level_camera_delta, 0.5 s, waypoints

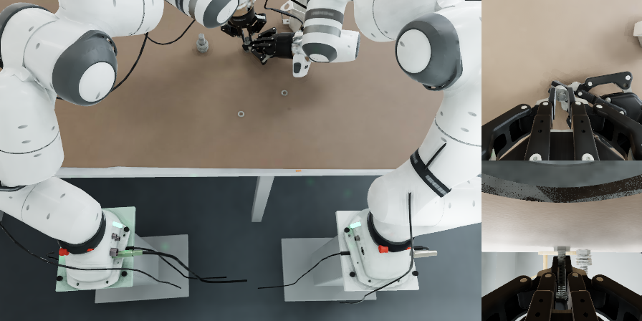R 36 961 776, -85 41 33, -36 1 -93, 10. L 33 921 776, 17 97 15, 98 -18 6, 18. Camera 985, 1 93 37, 100 -2 0

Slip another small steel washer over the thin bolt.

R501505498499499498490 L499498499499500500513
